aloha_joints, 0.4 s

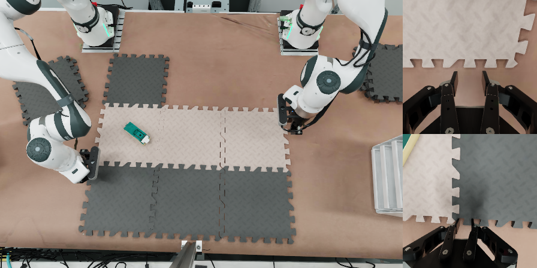R joints -11 49 22 -88 -24 132 -71, 691 -443 20, -2 -2 -100, 100 1 -2, 35. L joints -11 16 -2 -136 3 152 76, 500 407 74, 1 2 -100, -100 1 -1, 42. Camera 872 45 1041, -32 -2 -95, -2 100 -1
[-0.192, 0.274, -0.033, -2.365, 0.045, 2.648, 1.320, 0.48, -0.196, 0.856, 0.382, -1.539, -0.414, 2.311, -1.233, 0.40]

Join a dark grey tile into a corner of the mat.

[-0.192, 0.274, -0.033, -2.365, 0.045, 2.648, 1.320, 0.48, -0.183, 0.872, 0.376, -1.509, -0.409, 2.300, -1.214, 0.46]
